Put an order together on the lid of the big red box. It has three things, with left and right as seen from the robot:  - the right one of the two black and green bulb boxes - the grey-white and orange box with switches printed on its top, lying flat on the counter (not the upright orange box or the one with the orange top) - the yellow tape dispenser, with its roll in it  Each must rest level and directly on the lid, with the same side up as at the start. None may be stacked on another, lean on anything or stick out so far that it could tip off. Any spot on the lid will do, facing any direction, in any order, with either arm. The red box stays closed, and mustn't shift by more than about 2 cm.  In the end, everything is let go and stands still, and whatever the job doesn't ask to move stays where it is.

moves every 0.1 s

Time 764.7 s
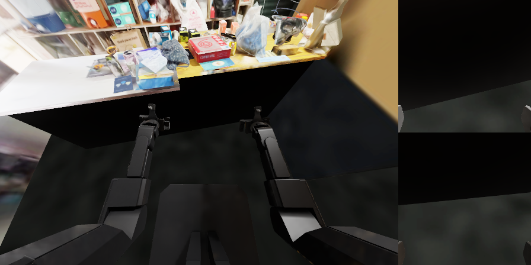C560 R575633349508557582599485500099e582606233 L442628352493552585599513500099e435607234

R500493500e500493500 L500493500e500493500
R498486500e499487500 L499487499e500486500
R498480500e499480500 L499481499e500480500
R498474500e499474500 L499474500e500474500
R498469500e500469500 L499469500e500469500
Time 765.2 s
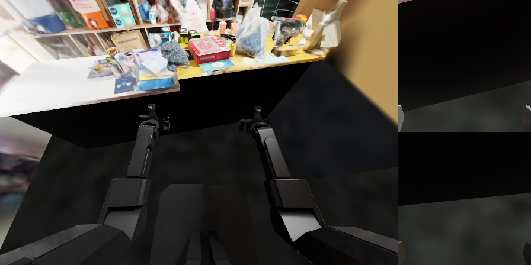C560 R575633349508557582599486500099e582606233 L442628352493552585599513500099e435607234

R498466500e500466500 L499466500e500465500
R498462501e499462500 L499462500e500462500
R498458501e499458500 L499459501e501458500
R499457502e499454500 L499458501e501454500
R499457502e499450500 L498457501e501450500
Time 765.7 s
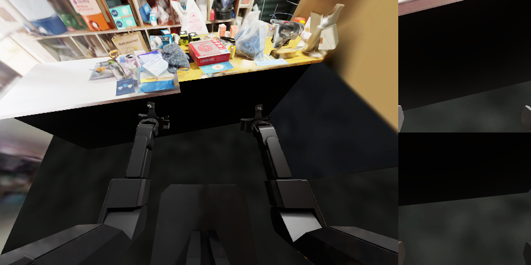C560 R575630349508558581599486500099e582606233 L442625351493553584599513500099e435607234

R499457502e498446500 L498457502e501446499
R498456502e496443499 L499457502e502442499
R498456502e495439499 L500457502e504439499
R498456502e494435499 L500456502e505435499
R498463503e493439499 L500463503e506438499
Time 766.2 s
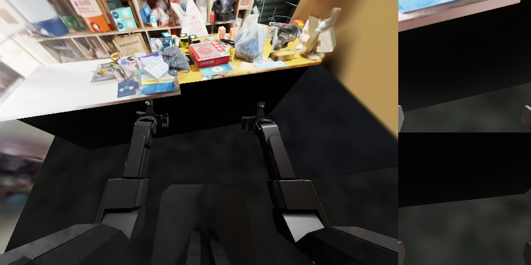C560 R575626348508558581599486500099e583606233 L442621351493553584599513500099e434606234

R498470503e492442499 L499470503e507442498
R498468503e491438499 L499469502e507438497
R498471502e491441499 L498472501e507441497
R498467502e491437499 L499468501e507437497
R498470502e491440499 L498471501e507440497
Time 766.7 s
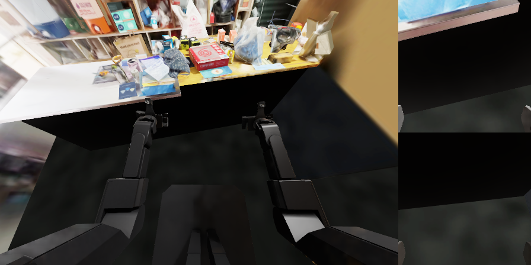C560 R575625348508558581599486500099e584606233 L442620351493553585599513500099e434606234

R498466503e491436499 L499467501e507436497
R498470502e491439499 L499471501e507439497
R498472503e491442499 L499473502e507442497
R498468503e491438499 L499470501e507438497
R498471502e491441499 L499473501e507441497
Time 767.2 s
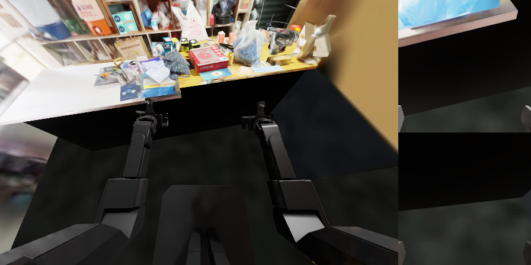C560 R575625348508558581599486500099e584606233 L442620351493552585599513500099e434606234

R498467502e491437499 L499469501e507437497
R498471502e491440499 L499472501e507440497
R498466503e491436499 L499468501e507436497
R498470502e491439499 L499471501e508439497
R498472503e491442499 L499474501e507442497
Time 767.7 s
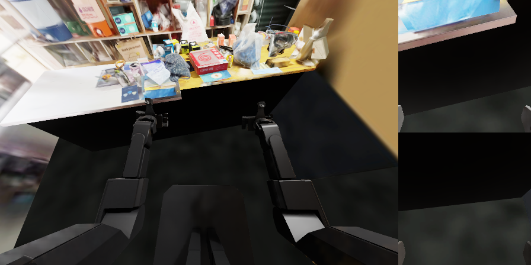C560 R575625348508558581599486500099e584606233 L442620351493552585599513500099e434606234

R498468503e491438499 L499470501e508438497
R498471502e491441499 L499473501e508441497
R498467502e491437499 L499469501e508437497
R498470502e491440499 L498472501e507440497
R498466503e491436499 L499468501e508436497
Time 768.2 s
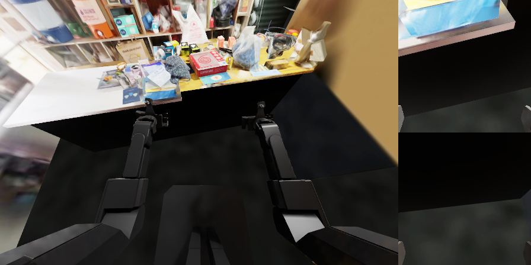C560 R575625348508558581599486500099e584606233 L442620351493553585599513500099e434606234

R498470502e491439499 L499471501e508439497
R498472503e491442499 L499474502e508442497
R498468503e491438499 L499470502e508438497
R498471502e491441499 L499472501e507441497
R498467502e491437499 L498468501e507437497
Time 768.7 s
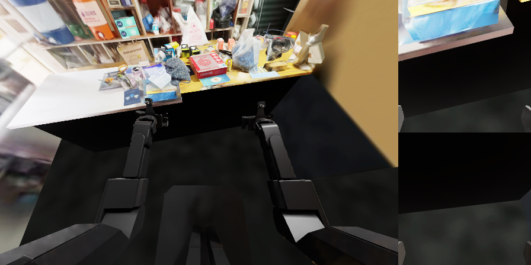C560 R575625348508558581599486500099e584606233 L442620351493552585599513500099e434606234

R498470502e491440499 L499472501e508440497
R498466503e491436499 L499468501e508436497
R498470502e491439499 L498471501e508439497
R498472503e491442499 L499474502e508442497
R498468503e491438499 L498470502e508438497
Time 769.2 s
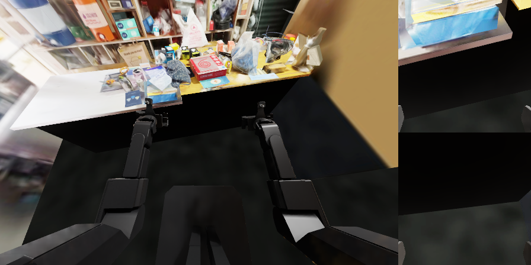C560 R575625349508557582599486500099e584606233 L442620351493552585599513500099e434606234

R498471502e491441499 L498472501e507441497
R498467502e491437499 L498468501e508437497
R498470502e491440499 L498472501e507440497
R498466503e491436499 L498468501e508436497
R498470502e491439499 L499471501e508439497
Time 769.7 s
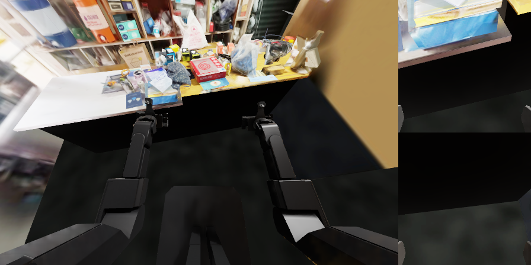C560 R575625348508558581599486500099e584606233 L442620351493553585599513500099e434606234

R498472503e491442499 L498474501e508442497
R498468503e491438499 L499470502e508438497
R498471502e491441499 L498473501e508441497
R498467502e491437499 L499468501e508437497
R498470502e491440499 L498472501e508440497
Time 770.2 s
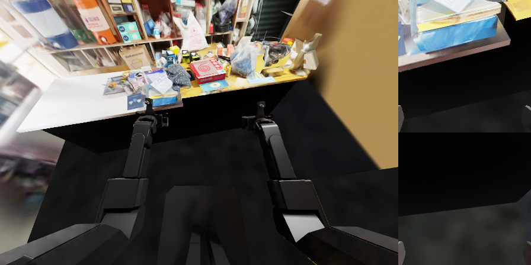C560 R575625348508558581599486500099e584606233 L442620351493552585599513500099e434606234

R498466503e491436499 L499468501e508436497
R498470502e491439499 L498471501e508439497
R498472503e491442499 L499474501e508442497
R498474503e491444499 L498476501e508444497
R498477502e491447499 L498479501e508447497
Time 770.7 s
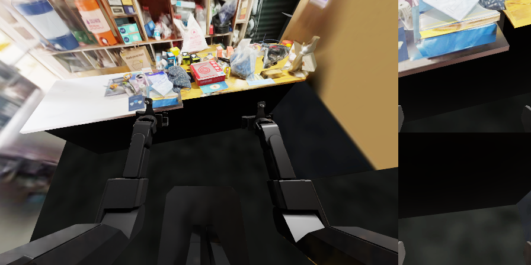C560 R575625349508557582599486500099e584606233 L442619352493551586599513500099e434606234

R499480501e491450499 L499482500e507450497
R498483501e491453499 L499484499e507453497
R499483501e492456499 L499485499e507456497
R498484500e492459500 L499485499e507459498
R498483500e492462500 L500486499e507462498
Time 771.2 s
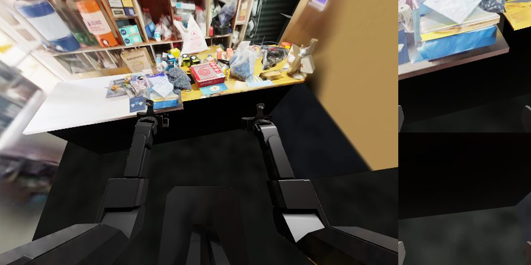C560 R575628349508556582599485501099e583606233 L442622352494551586599513500099e434606234

R497483500e492465500 L501486499e507464498
R497484500e492468500 L500486498e506467498
R497484500e493470500 L499486498e505470498
R497485500e494473500 L499486498e504473498
R497484499e495476500 L499487497e503476498
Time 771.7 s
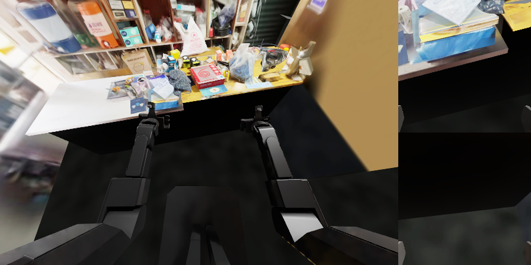C560 R575632349508556582599485501099e583606233 L443626353494551586599513499099e435606234

R497484499e496479500 L499487497e503478498
R497484500e496482500 L499487497e502481498
R497487500e497485500 L499490497e502484498
R497490499e497488500 L499493497e502487498
R497493500e497491500 L499496497e502490498
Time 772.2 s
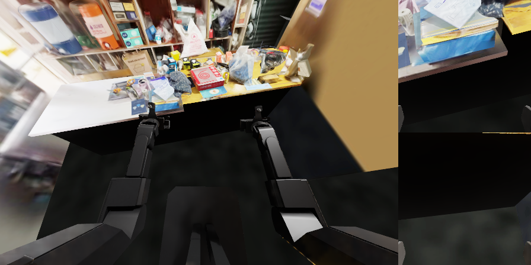C560 R575632349508556582599485501099e582606233 L443626353494551586599513499099e435607234

R496496500 L499499497
R497498500 L499501498
R497499500 L499502498
R497499500 L499502498
R497499500 L499502498
R497500500 L499502498
R497500500 L499502498
R497500500 L499501498
R497500500 L500501498
R497500500
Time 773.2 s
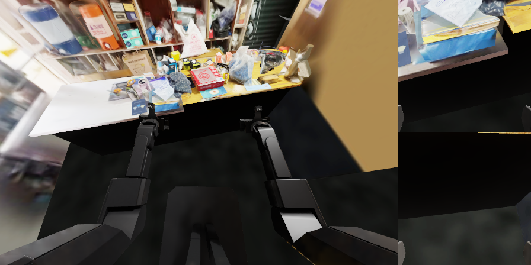C560 R575632349508557582599486501099e582606232 L442627352493552585599513500099e435607234

hold
hold
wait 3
R492493492498502501500 L507494496499499499500
R483487485497504502500 L513490492497498498500
R472479480499504504500 L522481491498498497500
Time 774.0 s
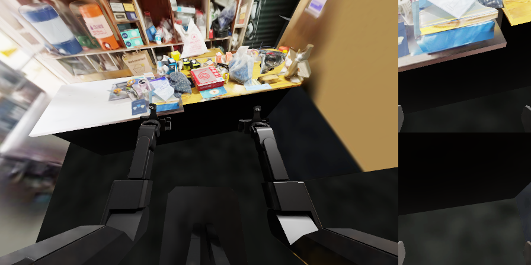C560 R572631345511561579599487496099e578607231 L445627349492557582599512502099e438607233

R471478478498504504500 L524477492499498497500
R472478479498504504500 L524476492499498496500
R471476480499504504500 L526478490498498496500
R471476479498504504500 L527476490498499497500
R470477478498503504500 L528476490499499497500
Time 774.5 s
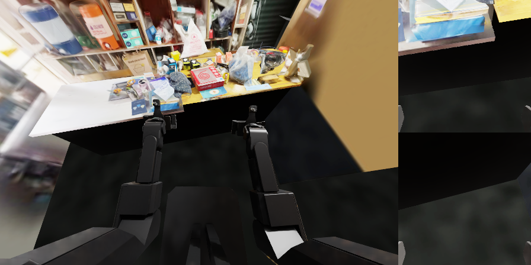C560 R560622335515567573599492487099e566609225 L454619343489563577599507508099e447609232

R471477479498504504500e486501494 L527476491499498497500
R471478478498504504500e489500496 L528477490498498496500e510500504
R471477480498502503500 L528476490498499496500e506499506
R472480480498503504500 L524477492499501498500
R475482483499503504500 L519480495500500497500
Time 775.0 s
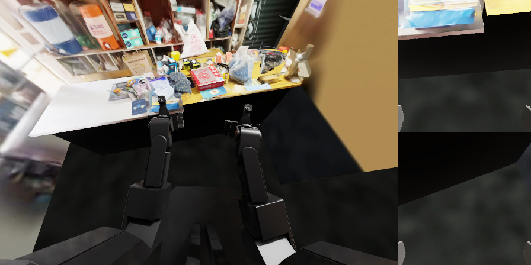C560 R548614325518572567598495479099e557610223 L464612337489569571599503512099e452609233

R480486485499502504500e501499502 L518483497501500497500
R486488488499502503500e510500506 L514485498501500499500e495498509
R490489493 L512487499501500499500e489498510
R497491498 L507488503502502501500
R495492497500500500500 L503489503
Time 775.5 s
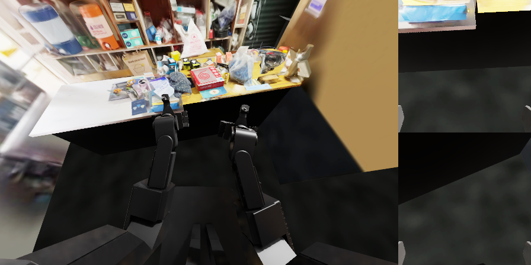C560 R542611320518575564597498475099e556610223 L469609335490571570599500514099e454609234

R495493496e507500507 L504490501501501500500
R492492497501501501500e507500507 L505489501e490498509
R493491498 L506488502e489498510
R498490499501500500500 L505488502502501501500
R497490499 L504490501
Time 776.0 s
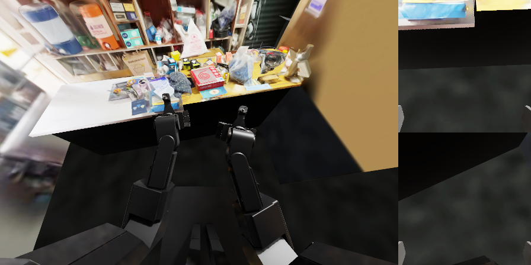C560 R540610317518577562596499473099e556610224 L470608334490572569599499516099e452609236

R497491501 L504491502
R497493502 L504492503e494498507
R497494502e504499506 L504492503e494498507
R497494502 L503492504
R498494503 L500493503
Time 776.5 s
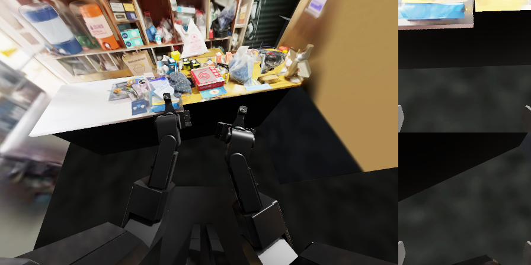C560 R539609316518577562596500473099e555610224 L471607334490572569599499516099e452609236

R501494504 L499494503
R501494504 L500494503
R501494504 L499494503
R501494504 L499494503
R501494504 L499494503
R501495503 L500494503
R501497501 L500494503
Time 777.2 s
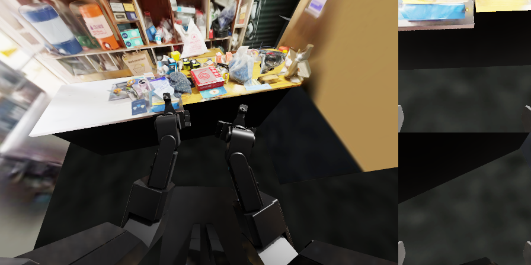C560 R539608317518576563596499473099e556610225 L471607334490572569599499516099e452609236

L500494502
L501495502
L501495502
L501495502
L500495502
L500495502
L500495502
L501495502
L500495502
L500497502
L500498501
L501498501
L501498501
L501498501
L501498501
L501498501
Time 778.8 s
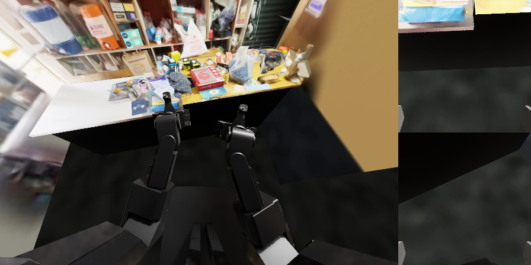C560 R539608317518576563596499474099e556610226 L471606334490571570599499515099e451609237

L500498501
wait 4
B505498500
B510497501
B514495501
B518494501
B520493502
B520493502
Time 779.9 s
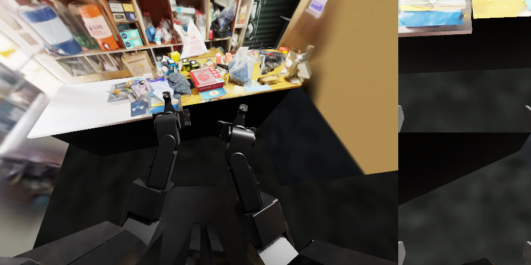C560 R539608317518576563596499474099e556610225 L471606334490571570599499515099e451609237

B520493502
B520493502
B520493502
B520493502
B520493502
